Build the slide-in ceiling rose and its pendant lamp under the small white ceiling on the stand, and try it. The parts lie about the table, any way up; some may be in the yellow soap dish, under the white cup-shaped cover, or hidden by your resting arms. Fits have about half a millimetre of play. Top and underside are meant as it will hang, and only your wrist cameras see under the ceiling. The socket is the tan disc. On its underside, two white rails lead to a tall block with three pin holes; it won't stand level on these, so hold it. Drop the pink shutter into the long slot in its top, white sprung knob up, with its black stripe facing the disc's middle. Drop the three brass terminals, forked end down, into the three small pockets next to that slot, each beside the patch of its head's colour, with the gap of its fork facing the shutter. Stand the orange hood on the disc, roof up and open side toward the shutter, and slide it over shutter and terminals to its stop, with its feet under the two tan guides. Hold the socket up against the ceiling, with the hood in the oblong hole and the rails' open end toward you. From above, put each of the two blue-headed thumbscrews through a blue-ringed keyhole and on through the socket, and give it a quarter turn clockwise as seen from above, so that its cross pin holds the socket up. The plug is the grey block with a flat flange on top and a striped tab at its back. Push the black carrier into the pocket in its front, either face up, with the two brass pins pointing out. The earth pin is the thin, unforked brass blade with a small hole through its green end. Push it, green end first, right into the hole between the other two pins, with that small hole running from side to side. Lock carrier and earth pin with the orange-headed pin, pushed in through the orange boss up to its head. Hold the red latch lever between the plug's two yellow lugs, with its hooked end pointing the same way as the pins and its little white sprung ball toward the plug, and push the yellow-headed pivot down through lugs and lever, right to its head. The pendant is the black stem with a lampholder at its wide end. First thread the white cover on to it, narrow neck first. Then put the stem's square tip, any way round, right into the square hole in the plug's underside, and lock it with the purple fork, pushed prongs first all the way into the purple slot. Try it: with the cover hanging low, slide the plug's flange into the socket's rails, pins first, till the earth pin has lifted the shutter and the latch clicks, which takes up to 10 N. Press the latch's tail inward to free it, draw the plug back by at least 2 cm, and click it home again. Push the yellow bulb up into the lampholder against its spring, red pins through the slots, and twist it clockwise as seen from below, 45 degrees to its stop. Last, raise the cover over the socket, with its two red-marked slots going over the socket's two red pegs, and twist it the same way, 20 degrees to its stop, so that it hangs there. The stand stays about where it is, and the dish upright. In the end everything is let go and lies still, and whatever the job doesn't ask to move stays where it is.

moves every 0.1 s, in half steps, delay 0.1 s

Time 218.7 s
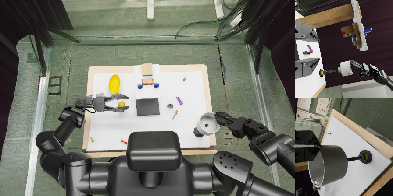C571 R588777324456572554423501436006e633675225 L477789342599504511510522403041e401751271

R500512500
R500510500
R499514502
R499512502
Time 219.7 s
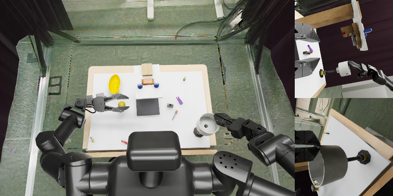C571 R588781324456572555423501436006e634677228 L477789342599504511510522403041e401751271

R499570497
R499564497
R499544497
R498536499
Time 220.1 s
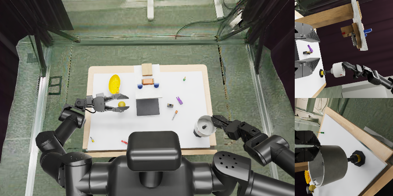C571 R588792324456572554423501436006e637682234 L477789342599504511510522403041e401751271

R500534500
R501532498
R500526500
R498522499e503504521
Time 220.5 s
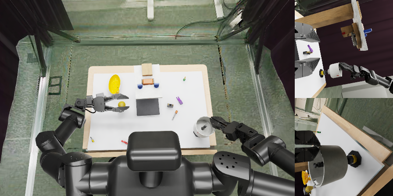C571 R588798324456572554423501436006e638685238 L477789342599504511510522403041e401751271

R498512499e503500517
R500512500
R501512503
R499510502
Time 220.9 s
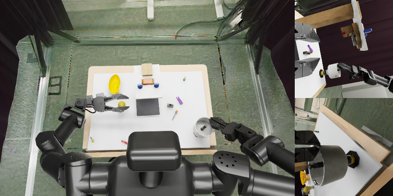C571 R588801324456572554423501436006e639686241 L477789342599504511510522403041e401751271

R500512500
R500514500
R500510500
R500504500
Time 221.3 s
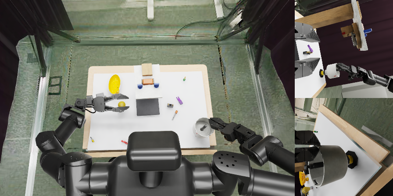C571 R588803324456572554423501436006e639687242 L477789342599504511510522403041e401751271

hold
hold
hold
R500500500498500499516 L500500500500500500529
R500500500498500499516 L500500500500500500529
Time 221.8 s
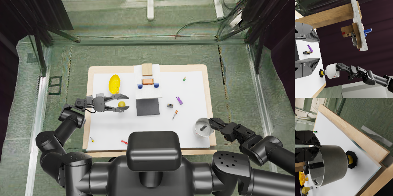C571 R588804324456572554423501436006e639687242 L477789342599504511510522403044e401751271

R498500499500500500513 L500500500500500500523
R497500501500500500506 L500500500500500500509
hold
hold
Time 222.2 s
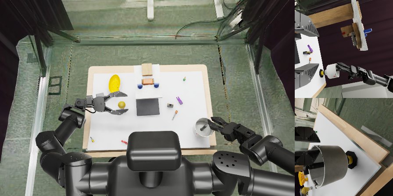C571 R588804324456572554423501436019e639687242 L477789342599504511510522403070e401751270

hold
hold
R503476497 L480508506495496511500
R505454494 L460516515490494522500
R511438494 L440520521489492530500
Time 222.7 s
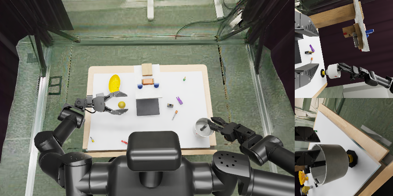C571 R588801323456572553423500436020e639686241 L475790343599509513511520403070e399749270

R510434493 L439520523490492533500
R507458499 L437522522488492532500
R504484502 L437520522488492532500
L437522522488492532500
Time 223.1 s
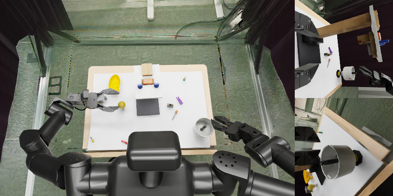C571 R589792322456572554423501436020e637680234 L463796347593532516512513402070e389739268

L436520524490492533500
L436520524489490534500
L436520524487490534500
L436518524488492532500
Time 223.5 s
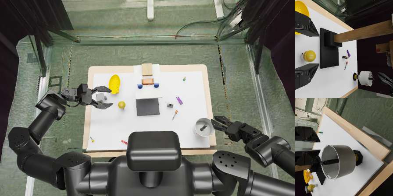C571 R589792322457572554423501436020e637680234 L450801352582555518516507402070e384731268

L437520522488492532500
L435520523488492532500
L435520521488492532500
L460508515494494519500
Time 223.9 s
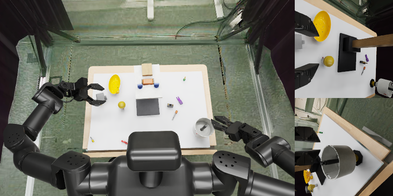C571 R589792322457572554423501436020e637680234 L438806356566573516521502402070e383726270

L468508512495496515500
L462516511493494521500
L463514514494494519500
L482508510495498511500e507508508
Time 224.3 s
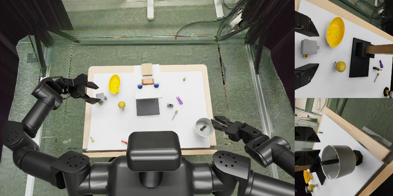C571 R589792322457572554423501436020e637680234 L430808359555582514525501403070e383725272

L491516505498498505500e508514506
L498518504
L497520501498498504500
L499518502
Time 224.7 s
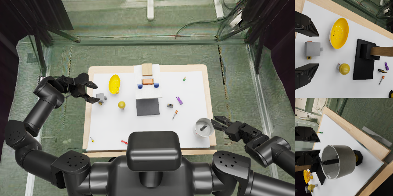C571 R589792322457572554423501436020e637680234 L428811360551585513525500403070e384726273

L501518503
L498516504499500502500
L497518503
L499512502
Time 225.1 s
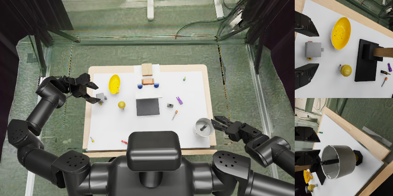C571 R589792322457572554423501436020e637680234 L428814361550586513526500403070e385728275

L498506499
hold
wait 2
L503516499499500502500
L506530501
